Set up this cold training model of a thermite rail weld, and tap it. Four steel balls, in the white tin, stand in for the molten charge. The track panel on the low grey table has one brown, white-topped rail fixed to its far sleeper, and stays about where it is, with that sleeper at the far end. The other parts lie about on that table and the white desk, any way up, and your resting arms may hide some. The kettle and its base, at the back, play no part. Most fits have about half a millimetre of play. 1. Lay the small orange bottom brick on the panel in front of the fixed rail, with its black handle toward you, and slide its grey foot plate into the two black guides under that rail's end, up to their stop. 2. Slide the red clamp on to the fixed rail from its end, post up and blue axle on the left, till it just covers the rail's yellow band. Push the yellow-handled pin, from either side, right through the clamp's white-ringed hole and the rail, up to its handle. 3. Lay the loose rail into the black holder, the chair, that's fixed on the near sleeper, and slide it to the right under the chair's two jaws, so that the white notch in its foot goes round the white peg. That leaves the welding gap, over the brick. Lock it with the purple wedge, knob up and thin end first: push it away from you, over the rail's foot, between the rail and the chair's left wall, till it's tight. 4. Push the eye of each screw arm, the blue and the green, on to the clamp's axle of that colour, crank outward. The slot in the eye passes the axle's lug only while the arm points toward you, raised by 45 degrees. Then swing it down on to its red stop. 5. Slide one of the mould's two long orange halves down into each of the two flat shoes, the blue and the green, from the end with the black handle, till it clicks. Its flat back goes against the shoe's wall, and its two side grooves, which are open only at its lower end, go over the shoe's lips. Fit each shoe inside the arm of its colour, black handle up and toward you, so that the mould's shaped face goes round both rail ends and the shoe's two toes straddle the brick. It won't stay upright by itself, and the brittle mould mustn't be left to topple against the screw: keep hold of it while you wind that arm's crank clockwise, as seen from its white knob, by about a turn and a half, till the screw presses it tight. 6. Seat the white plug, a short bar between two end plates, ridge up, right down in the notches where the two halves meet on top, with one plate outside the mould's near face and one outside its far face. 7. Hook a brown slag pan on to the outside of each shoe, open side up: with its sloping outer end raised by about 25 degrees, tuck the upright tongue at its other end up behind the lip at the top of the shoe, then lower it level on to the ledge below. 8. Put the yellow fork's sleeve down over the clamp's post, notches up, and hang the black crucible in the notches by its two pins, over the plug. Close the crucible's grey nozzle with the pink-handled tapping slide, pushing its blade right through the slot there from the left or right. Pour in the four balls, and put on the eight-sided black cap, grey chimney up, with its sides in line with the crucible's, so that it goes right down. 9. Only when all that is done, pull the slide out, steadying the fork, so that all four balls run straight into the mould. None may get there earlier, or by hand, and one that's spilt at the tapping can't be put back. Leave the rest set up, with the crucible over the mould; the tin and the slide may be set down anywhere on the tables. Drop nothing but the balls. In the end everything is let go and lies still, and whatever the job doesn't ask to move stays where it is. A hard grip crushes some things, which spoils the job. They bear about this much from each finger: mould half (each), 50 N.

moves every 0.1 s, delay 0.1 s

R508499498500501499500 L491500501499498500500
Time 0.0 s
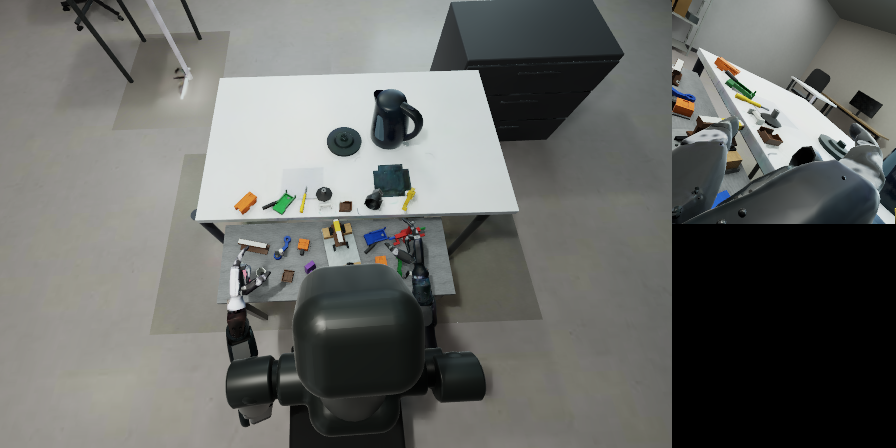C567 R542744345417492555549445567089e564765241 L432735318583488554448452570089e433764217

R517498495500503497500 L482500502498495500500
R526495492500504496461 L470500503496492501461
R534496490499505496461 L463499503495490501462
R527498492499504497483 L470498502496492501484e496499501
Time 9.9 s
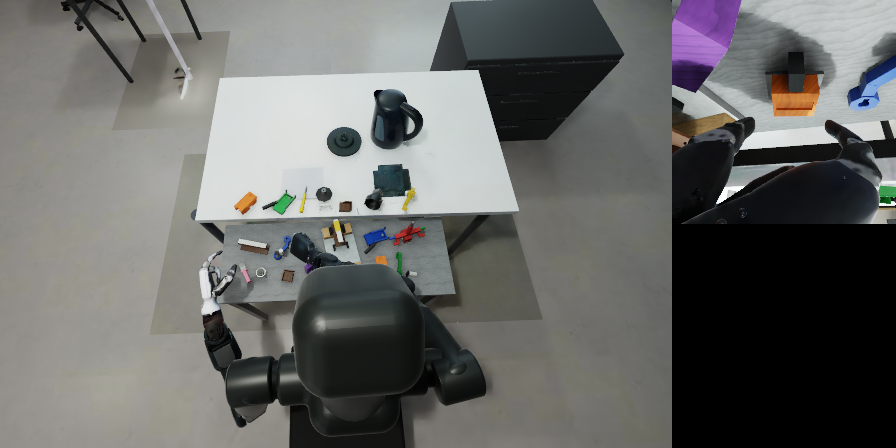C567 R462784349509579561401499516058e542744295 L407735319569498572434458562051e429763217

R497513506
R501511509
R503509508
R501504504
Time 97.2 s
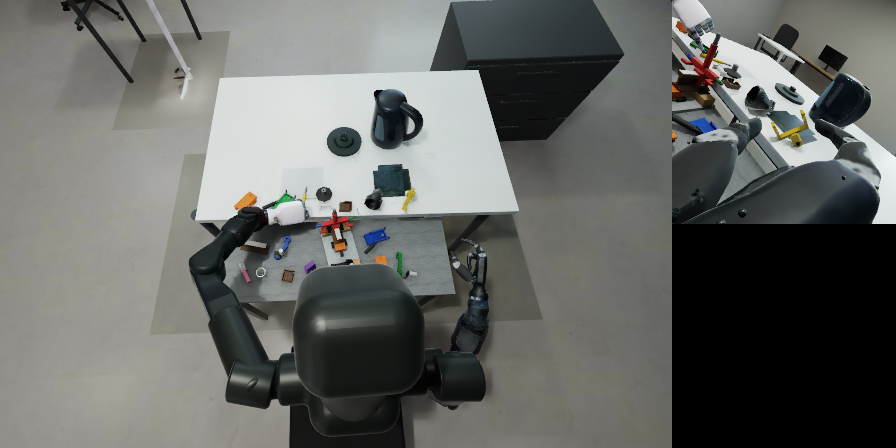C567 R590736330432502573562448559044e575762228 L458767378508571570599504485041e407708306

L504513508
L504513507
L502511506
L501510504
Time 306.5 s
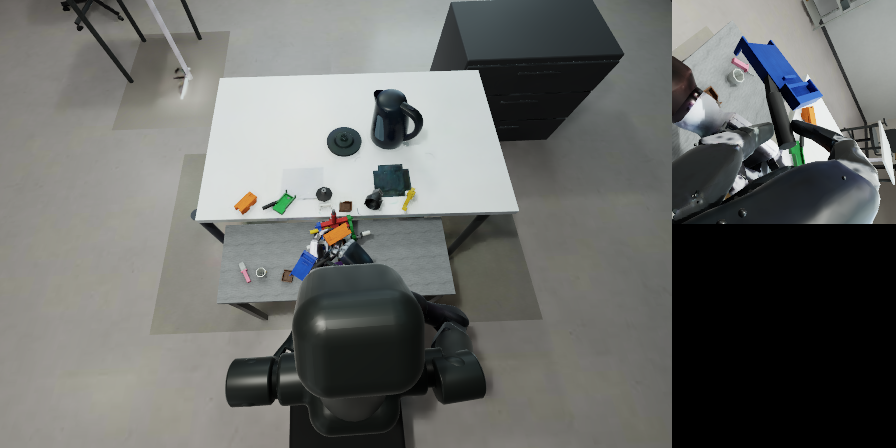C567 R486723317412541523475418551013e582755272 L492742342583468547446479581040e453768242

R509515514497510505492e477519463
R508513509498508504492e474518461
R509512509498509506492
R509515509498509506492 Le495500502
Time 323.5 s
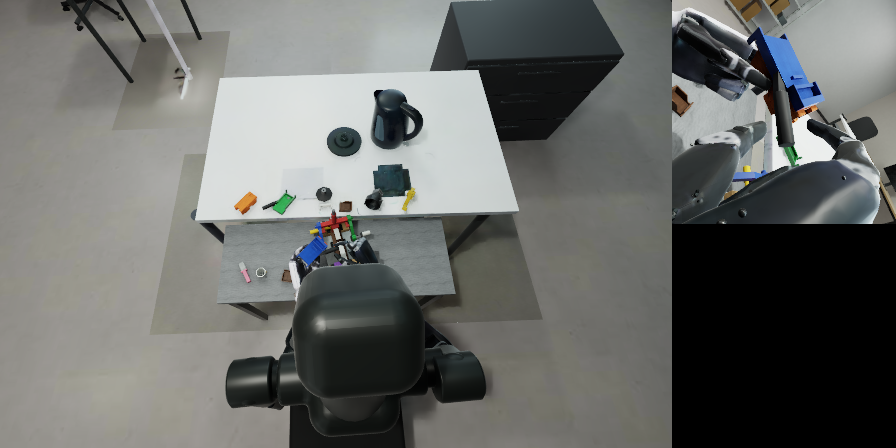C567 R493736326404515526502416554033e574762254 L474738326567457560427476564040e448767227

R500499501503497497500
Re505497506
R498501498
R498501499
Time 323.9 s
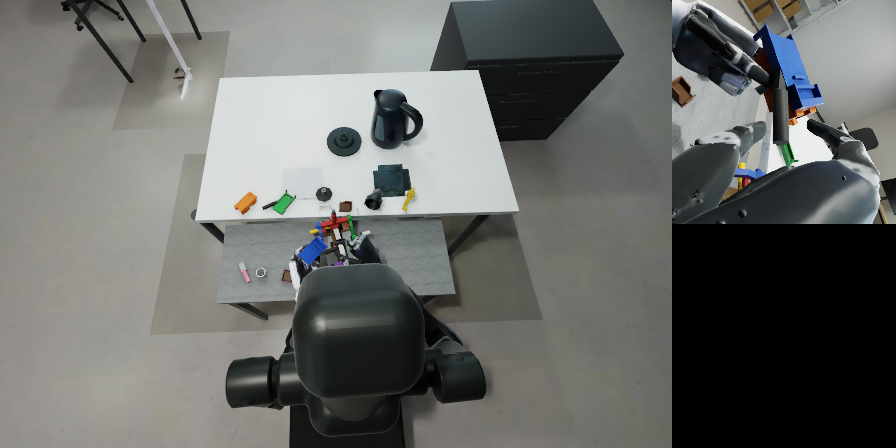C567 R494735327404517523496413550033e578761259 L474738326567457560427476564040e448767227

hold
hold
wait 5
R497500501
R494501502
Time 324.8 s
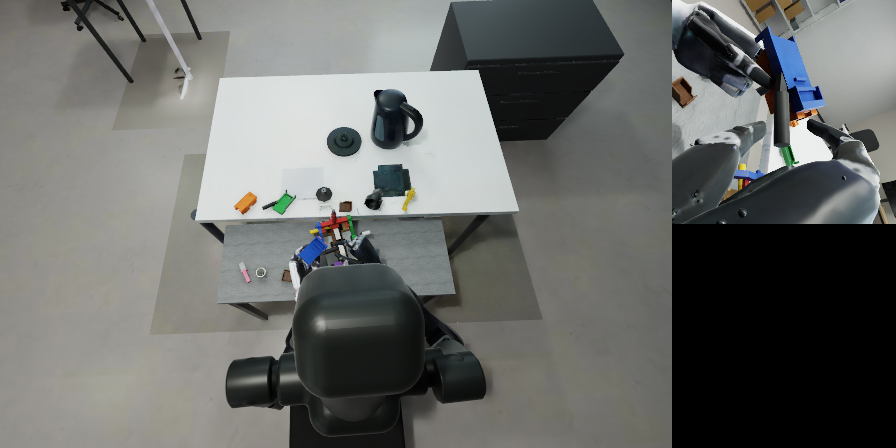C567 R493735327404517522496413550033e578760260 L474738326567457560427476564040e448767227

R493500502
R493499501e506495513
R493499501501499500500e509493516
R494500501
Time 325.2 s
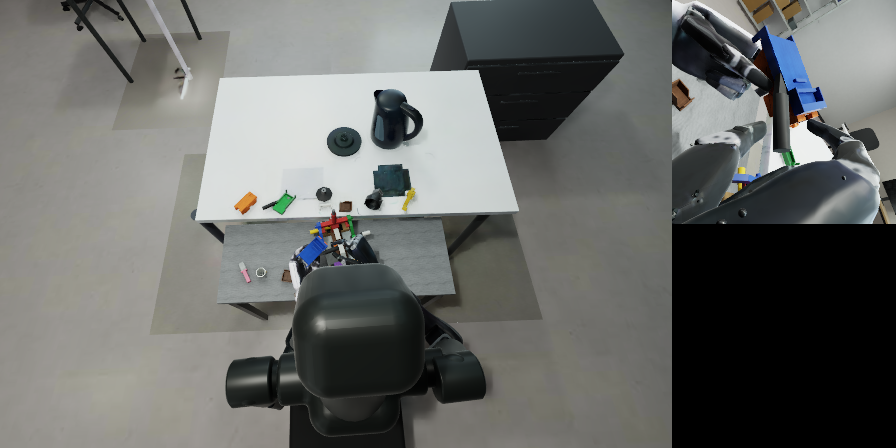C567 R490736327404517522496414550033e578760262 L474738326567457560427476564040e448767227

R496499504
R495499502
R496499501e505495511
R498499501e508494512
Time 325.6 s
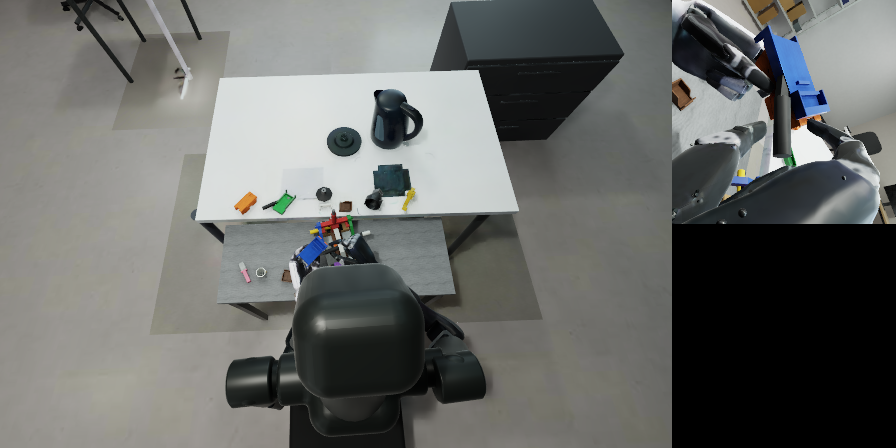C567 R489736328404518521494413550033e579759265 L474738326567457560427476564040e448767227

R499499500501499500463
R501499501501500500463
R500499500500500500488
R500499500500500500493e506496507
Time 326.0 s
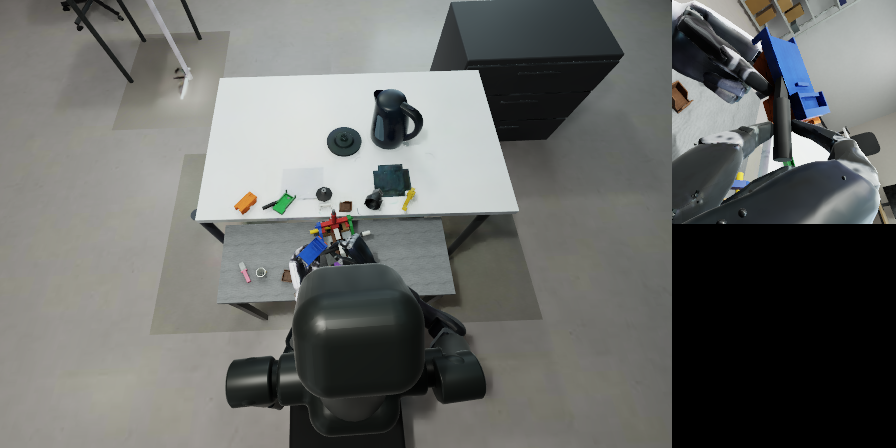C567 R488736328404517521495413550012e580757268 L474738326567457560427476564040e448767227

R500499500501500500493e507495508
R500500500501500499493
hold
hold
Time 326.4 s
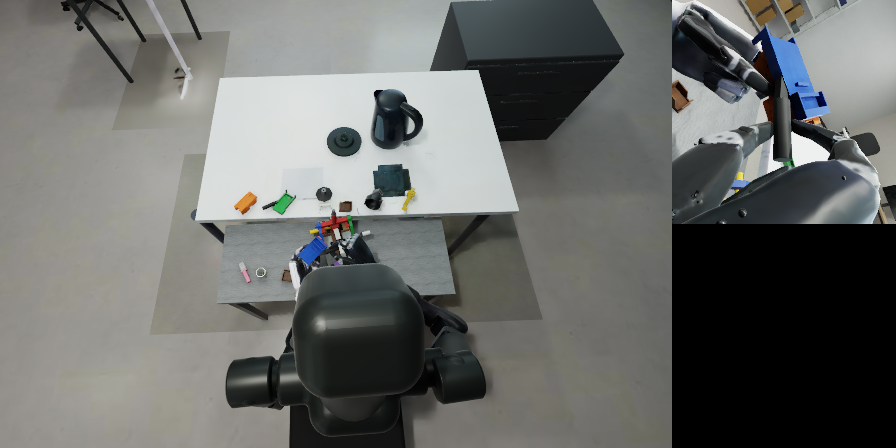C567 R488736328404517521495413549012e582756270 L474738326567457560427476564040e448767227

hold
hold
L500500500500500500537
L501500501500500500537
L501500501500500500525
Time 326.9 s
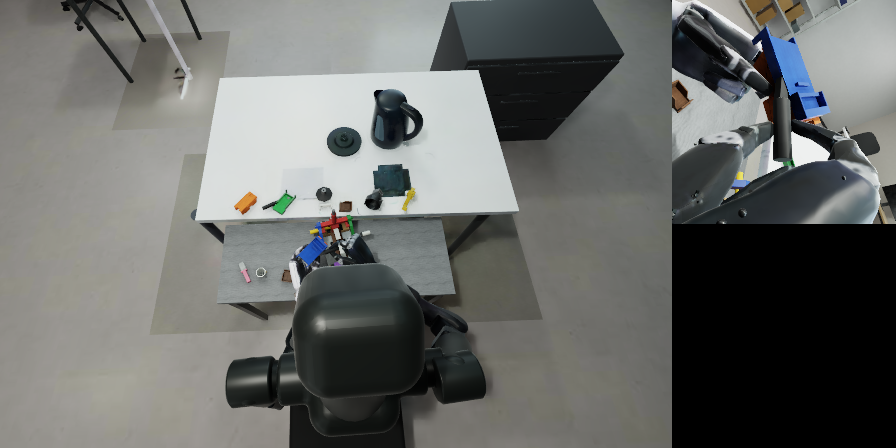C567 R488736328404518521495413549012e582756270 L474738326567457560427476564051e448767227

L500500500500500500506
L500501500
hold
L498502498
L495503496
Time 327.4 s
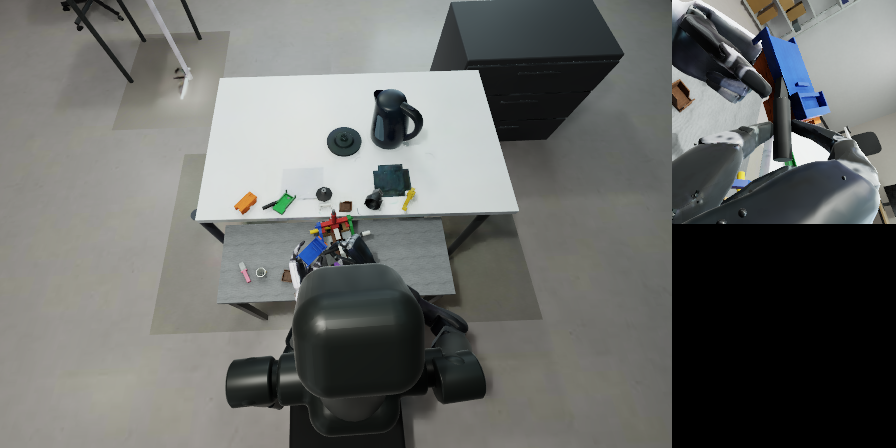C567 R488737327404518521495413550012e582756270 L474737326567457560427475564065e448767227

L492505494
L490507492e485498494
L492507494e486499497
L494506495
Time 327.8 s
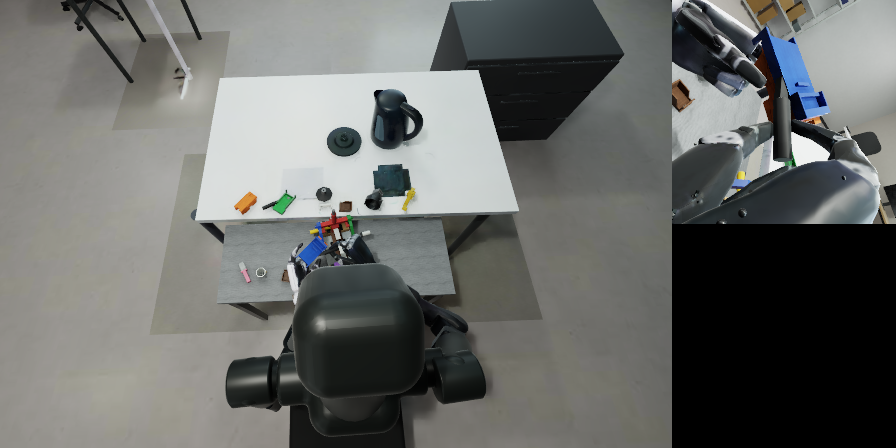C567 R488736327404518521495413550012e582756270 L472738324568456559427474564065e445767226

L495505495
L493506495
L493507495
L493506495
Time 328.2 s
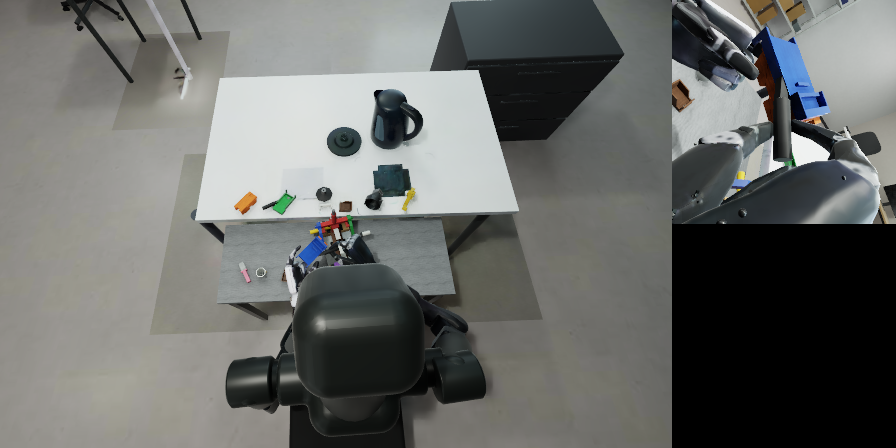C567 R488736327404518521495413549012e582756270 L471739322568456559428474564065e442767224

L493506495
L495505497e491499498
L497503498
L499502499
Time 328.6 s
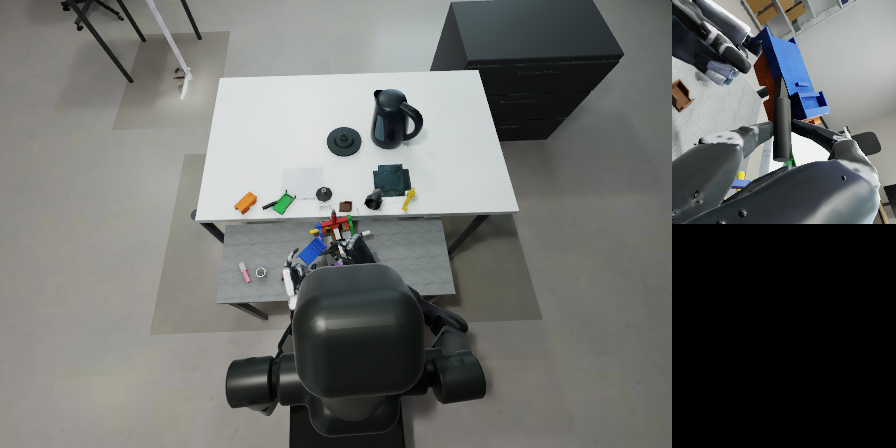C567 R488736327404518521495413549012e582756270 L469740321568457560427475564065e440766223

hold
hold
hold
Le503500498
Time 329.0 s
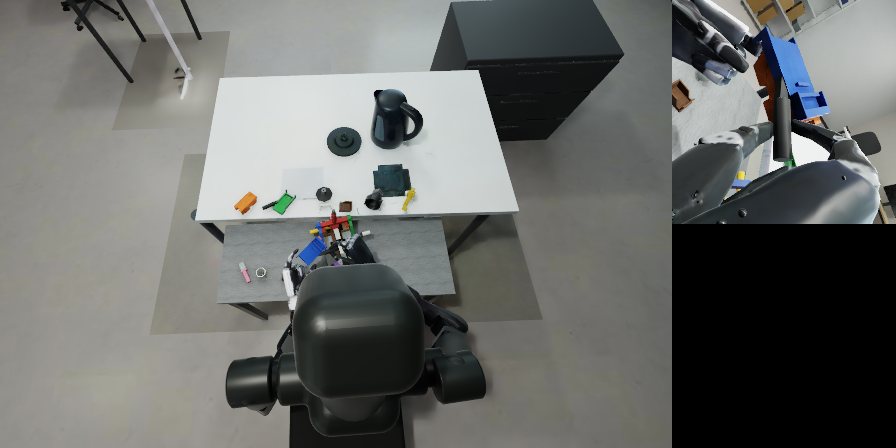C567 R488736327404518521495413549012e582756270 L469741321568457560427475564065e439766224

Le504500497
Le505500497
Le505500497
R498499500502502493493 L491500499499498501500
R495499499505504486493 L483500498499497501500
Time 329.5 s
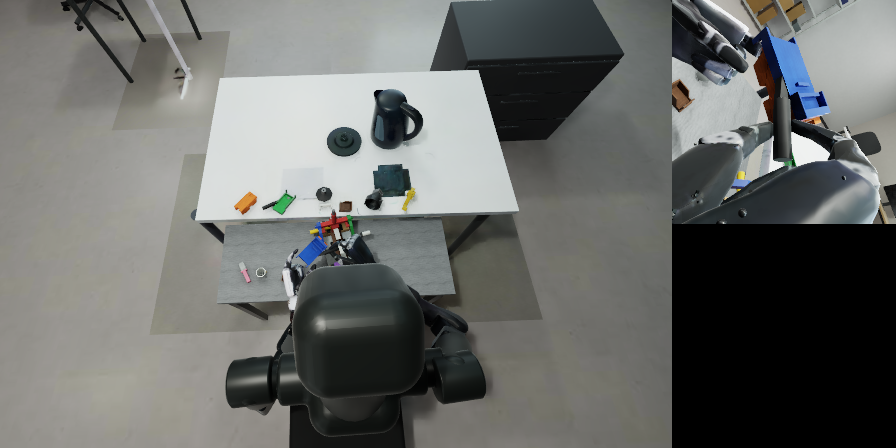C567 R488737328404519522494413549012e582756270 L468741321568457560427475564065e438766224

R496497499506505484493 L471501498498496502500
R499496501505506485493 L463503497497494504500
R500497501503503491493 L473502498498495504500
R503498504503504492493 L466500501498494504482
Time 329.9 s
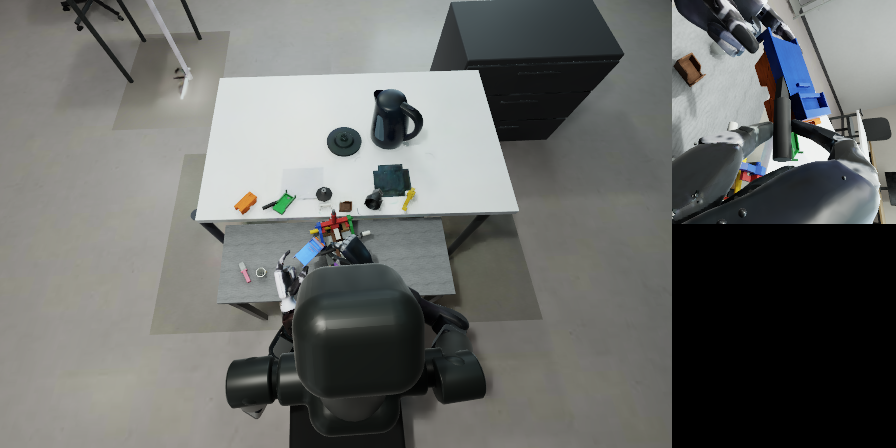C567 R486736327411535529480412544012e583755272 L461741319567460562427474563065e432764221

R506501507504506489493 L459499504497494505482
R504499504504505489493e495504495 L462498502498496506492
R502497503504505489493e491506492 L465496502498497507500
R502498503503506490493 L464495503497498508500
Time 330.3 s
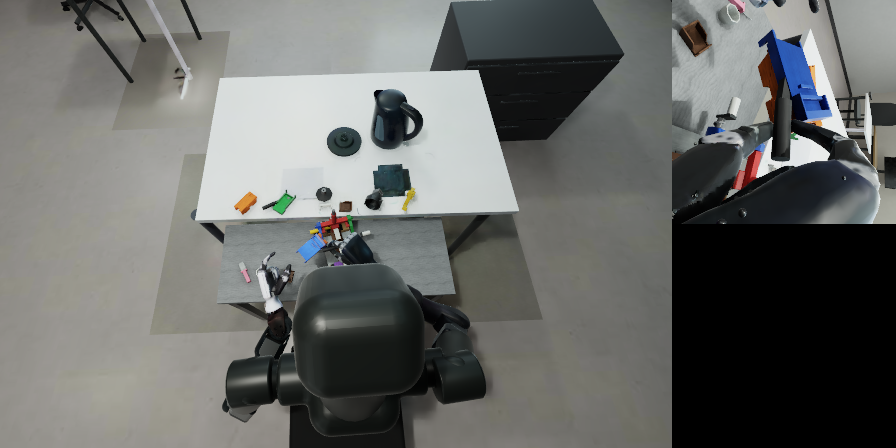C567 R488736330420546539469413540012e583755272 L447741320565465568424472558053e423761220

R500499500502504492493 L466494503497498508500
R500500501503503491493e489506494 L467494500497499509500e476486491
R500500502505504489493e485508492 L465494498496500510500e475483487
R499499501504504491493 L465495497496499510500
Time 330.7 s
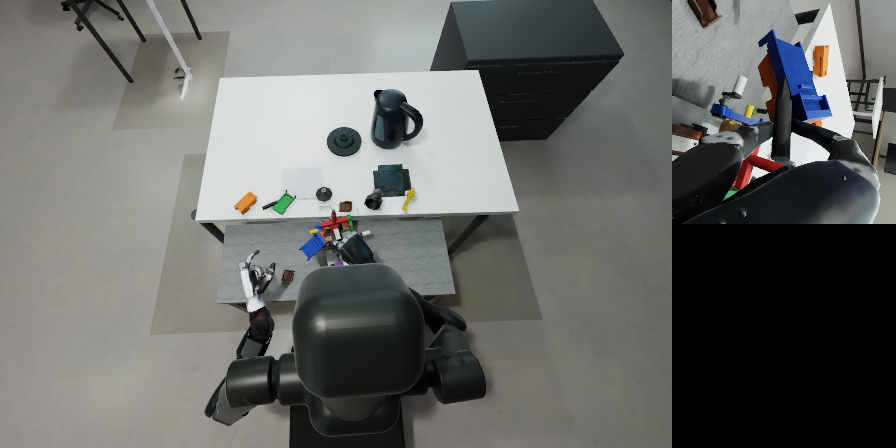C567 R489737331431555547459417537012e580756271 L434738321567475570426467559053e412756218

R496501498503503491493 L464497496496499511500
R497501499504503489493e485506495 L464500495494500510500
R497500500504502490493e481508492 L467501496494500510500e479480487
R495500499504503490493 L468499498496500509500e485484489
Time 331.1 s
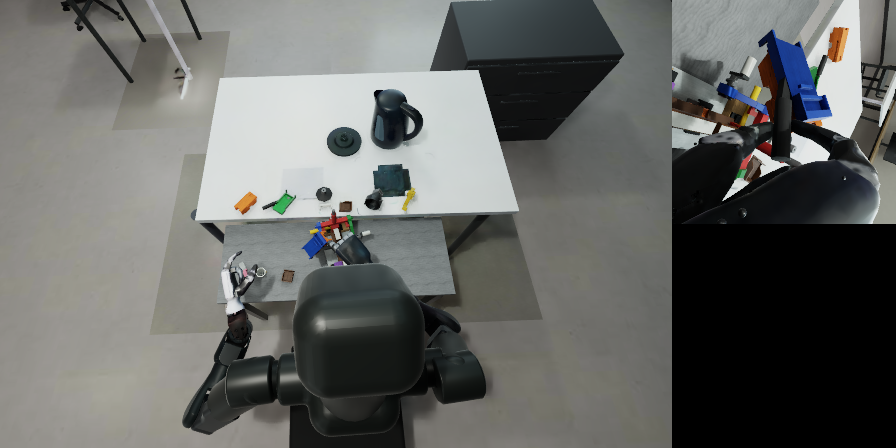C567 R488738331442561554448421533012e576758270 L421737319569487571430462561053e402748214

R495503499505504487493 L465498501496498507500
R494502498506504485493 L469497502497498507500
R494500499507505485493e478505497 L475494502498499506500
R495498500508505486493e475507494 L487498500499500503500e502500496
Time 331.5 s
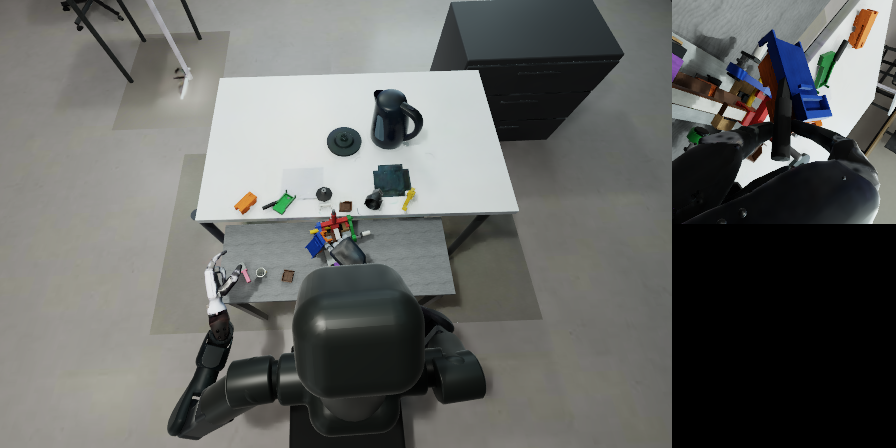C567 R488740332459566563434431530012e571759270 L410735319569496572433459562053e396743212

R495500499506506487493 L495500499e510508494
R497503499505507486493 L497501499
R497503501506508486493 L499503499
R497503503506508487493 L499503499
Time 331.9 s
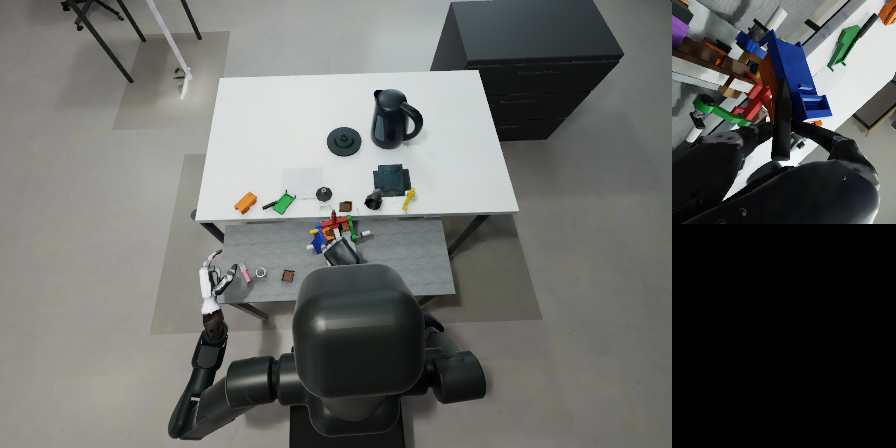C567 R488740333480565574424442531012e564760269 L407734319569497572434457562053e397743211

R497505504505508487493 L500503499e512509496
R498508506505509486493 L500502500e514511496
R499509507505509485493
R498509507505508485493
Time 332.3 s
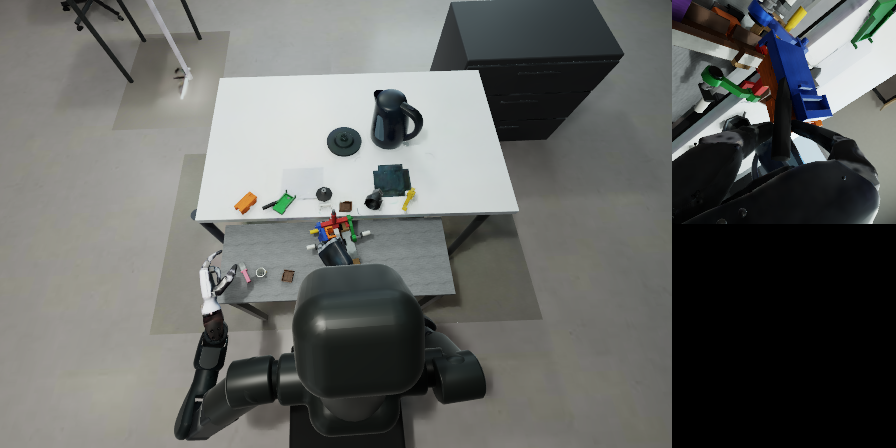C567 R489743335502559581419454536012e559760270 L407735319569498572434458562053e400745210

R498508507506507485493
R497510505505505489493 Le511508498
R497512503503504493493 Le513510498
R499512502501503495493
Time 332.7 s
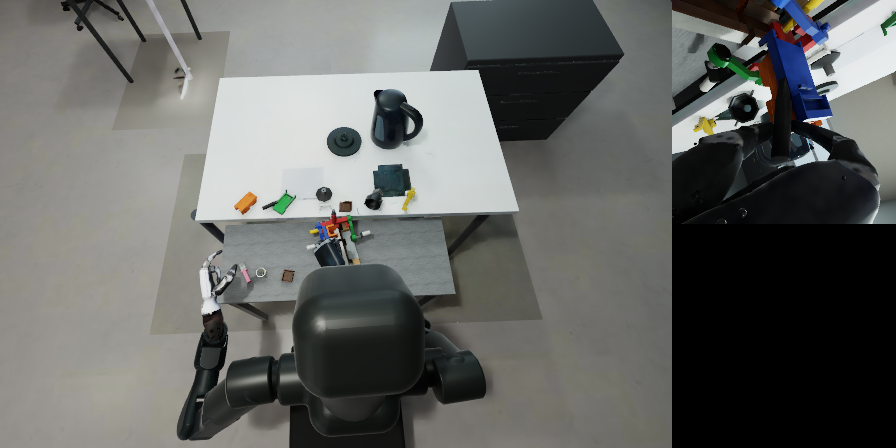C567 R489746338519550585415466540012e555760271 L407735319569498572434458562053e401746210

R500507501500502497493
R500506500
R500507500 Le511508499
R500509499 Le513509499
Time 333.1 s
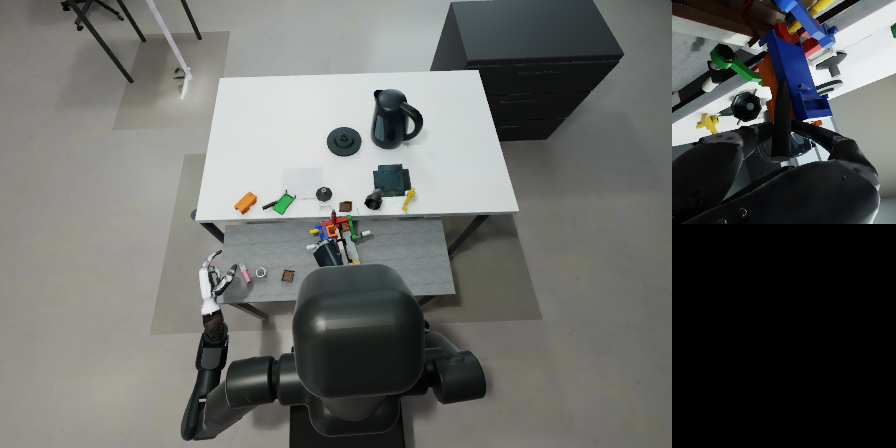C567 R488748338523548585414468541012e554760270 L407735319569498572434458562053e403748210

R501509499
R501506499
R501504500
R501502500
